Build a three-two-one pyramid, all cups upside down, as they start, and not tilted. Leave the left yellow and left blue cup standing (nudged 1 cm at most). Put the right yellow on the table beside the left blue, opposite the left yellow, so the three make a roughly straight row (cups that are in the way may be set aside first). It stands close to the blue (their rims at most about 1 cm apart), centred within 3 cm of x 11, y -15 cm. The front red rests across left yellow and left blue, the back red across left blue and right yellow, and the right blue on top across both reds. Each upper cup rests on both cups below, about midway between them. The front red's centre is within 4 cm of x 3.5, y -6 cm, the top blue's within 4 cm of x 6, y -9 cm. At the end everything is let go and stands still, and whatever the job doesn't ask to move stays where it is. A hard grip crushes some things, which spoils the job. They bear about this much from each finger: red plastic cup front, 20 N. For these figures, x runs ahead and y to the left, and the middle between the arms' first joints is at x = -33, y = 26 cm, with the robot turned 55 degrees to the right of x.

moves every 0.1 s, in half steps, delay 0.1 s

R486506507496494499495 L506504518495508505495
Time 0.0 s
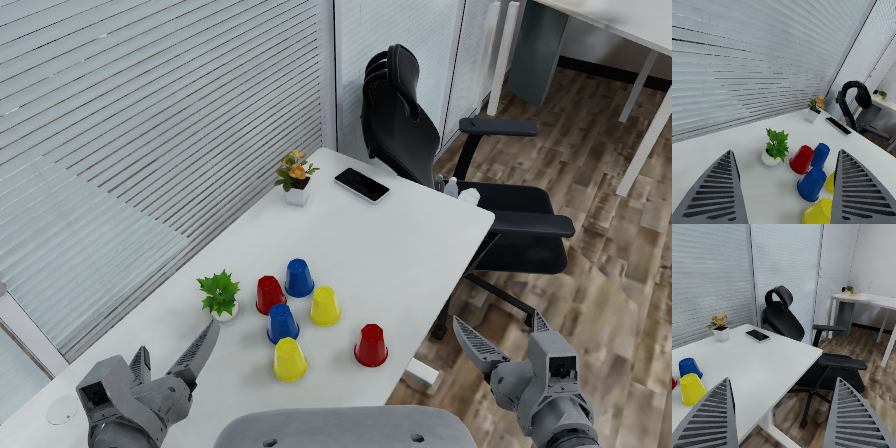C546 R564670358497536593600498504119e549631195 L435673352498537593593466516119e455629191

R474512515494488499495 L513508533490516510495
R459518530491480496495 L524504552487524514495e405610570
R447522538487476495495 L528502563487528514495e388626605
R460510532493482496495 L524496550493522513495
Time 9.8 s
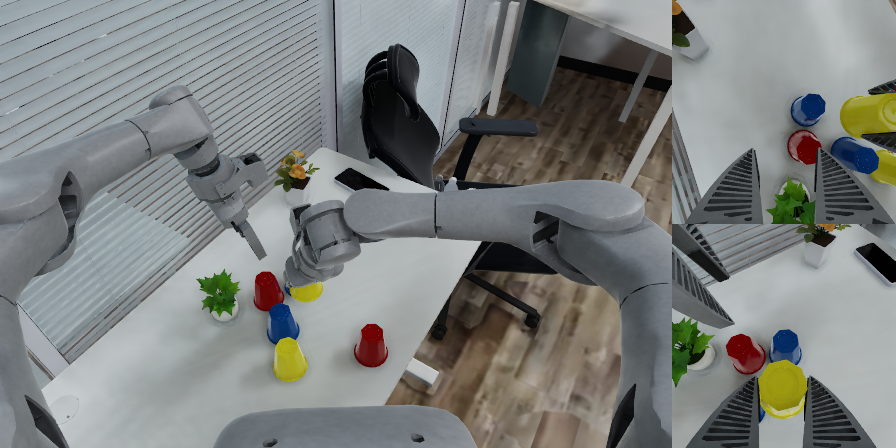C546 R482702404483587546593500536056e576615340 L453696422518598512556499417071e418582338

L518542471500506498500
L526556465500508498500
L519542469498506498500
L518544475498506498500
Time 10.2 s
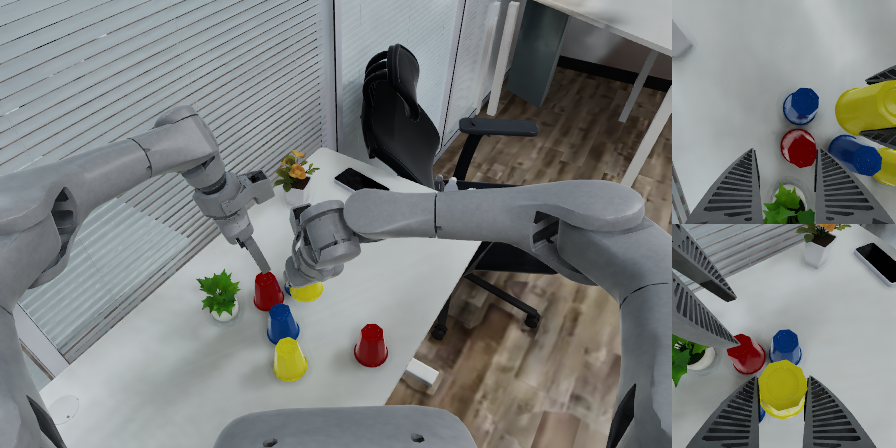C546 R482702404483587546593500536056e576615340 L455703418518598512553500415071e415586337

L519556479500508498500
L519554477498508498500
L514546484500506498500
L510546492500506500500
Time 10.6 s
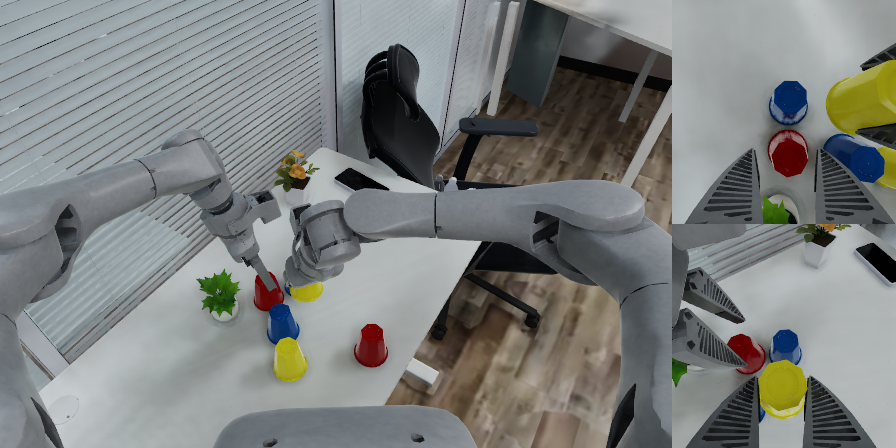C546 R482702404483587546593500536056e576615340 L459713414520597511549500413071e414591337

L506542493500506500495
L503534497500506500495
L502526498
L502520498
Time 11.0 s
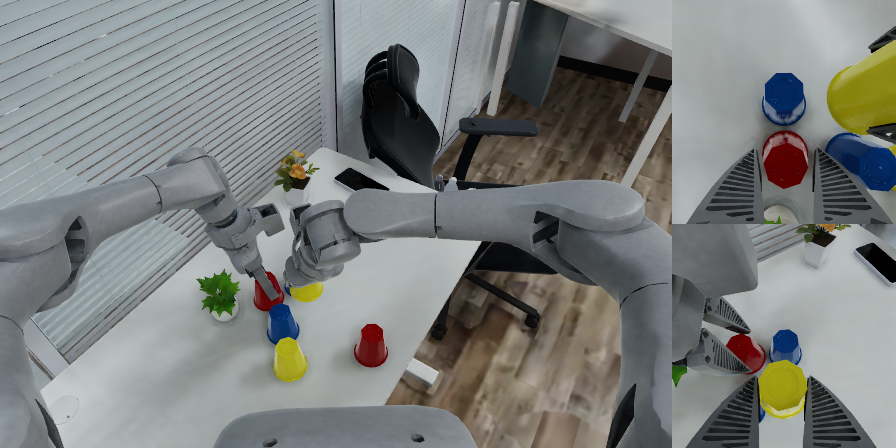C546 R482702404483587546593500536056e576615340 L459720413520597510546500411066e415594337

L502518500
L500516502500502500500
L498510500500502500495e497514497
L500504500500502500495e495510497
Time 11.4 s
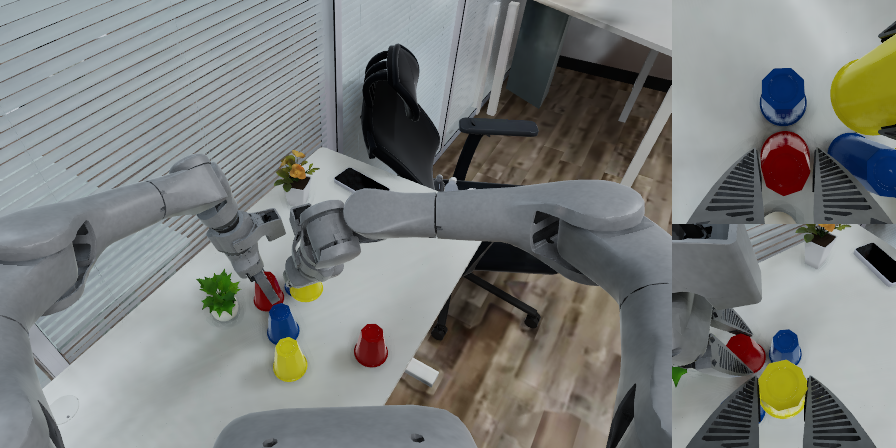C546 R482702404483587546593500536056e576615340 L459723413520597510544500410065e416596337

L499506496500500500495
L499504496500500500495
L498500498500500500495
L500500498500498500495
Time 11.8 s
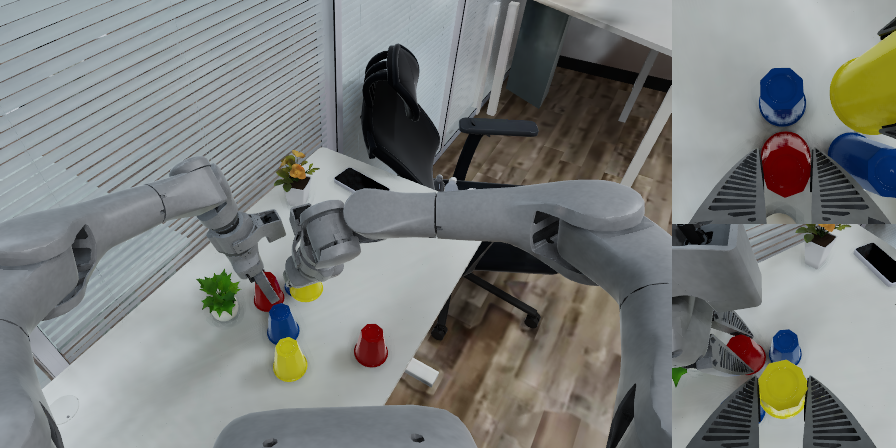C546 R482702404483587546593500536056e576615340 L460723413520597510544500410060e416597337

L500486498500498500508
L500470498
L498442510
L498420518
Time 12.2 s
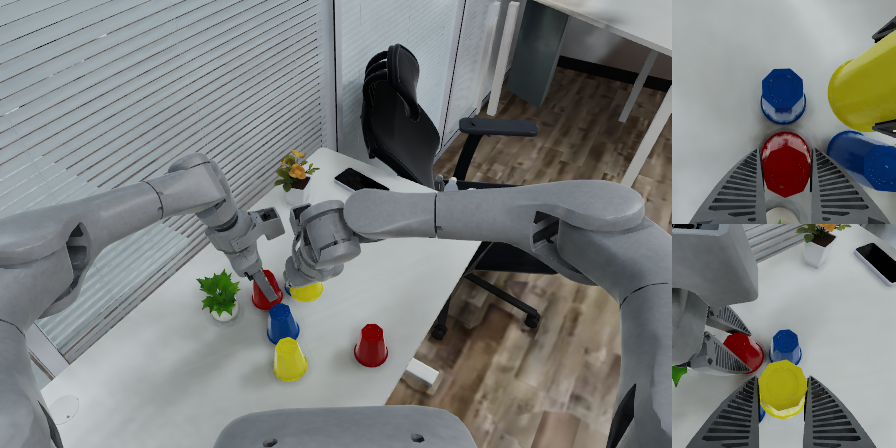C546 R482702404483587546593500536056e576615340 L459718413520597510544501410060e415594337

L493408535
L486404546
L484402556
L488402559
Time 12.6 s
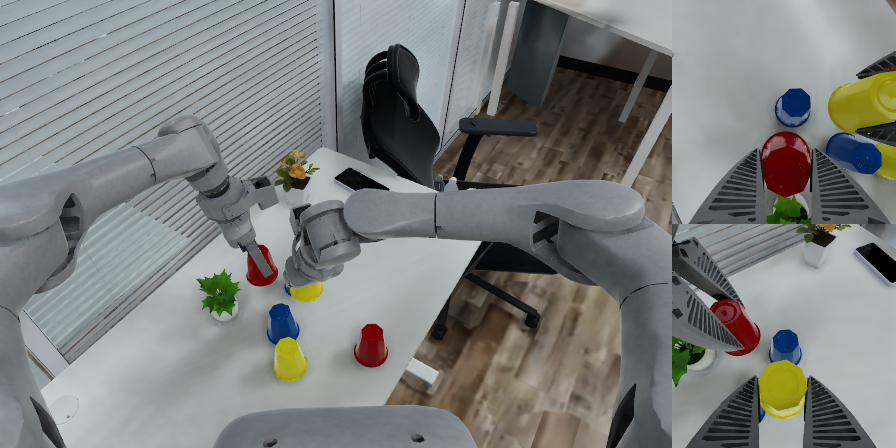C546 R482702404483587546593500536056e576615340 L457701420520597509545499411060e418586338

L490408555
L491414553
L494434540
L498452528
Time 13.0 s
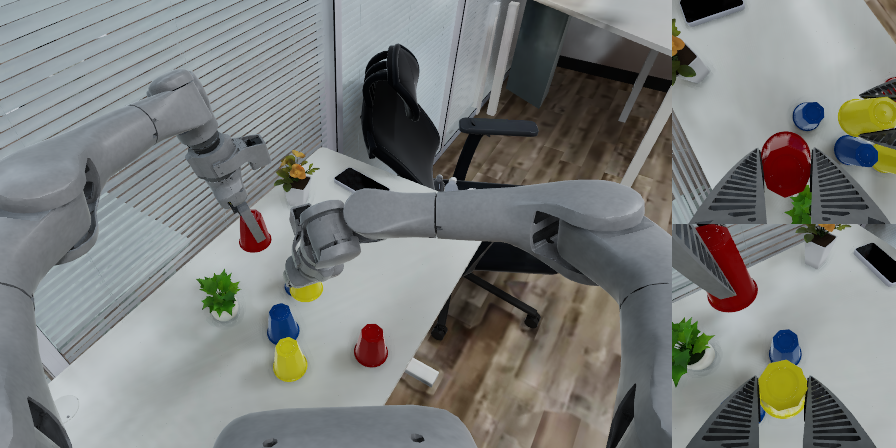C546 R482702404483587546593500536056e576615340 L454687428520597510545500411060e425579340

L501476515
L501490506
hold
hold
